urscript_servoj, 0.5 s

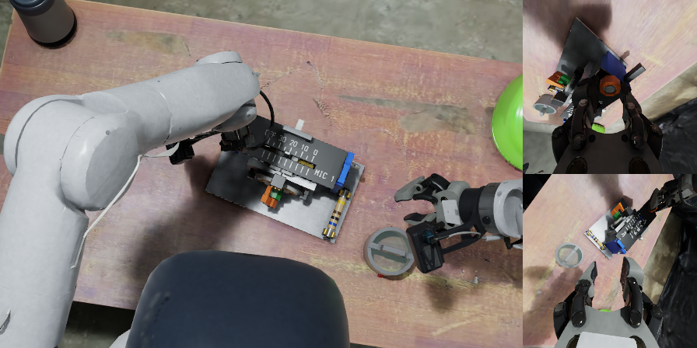R joints 39 -14 -56 -108 -93 -38 -36, 329 -231 244, 0 69 -73, 78 46 43, 43. L joints -26 -97 66 -75 142 13 34, 435 74 142, 0 -1 -100, 89 45 0, 35. Camera 181 -15 1303, 15 2 -99, 15 -99 0
servoj([0.6752, -0.2458, -0.9809, -1.8780, -1.6317, -0.6597, -0.6344]) # right
rq_move(165) # right
servoj([-0.4523, -1.6920, 1.1547, -1.3147, 2.4799, 0.2313, 0.5863]) # left
rq_move(181) # left

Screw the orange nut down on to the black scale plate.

rq_move(167) # right
servoj([-0.4574, -1.6973, 1.1647, -1.3196, 2.6199, 0.3265, 0.5350]) # left
rq_move(255) # left
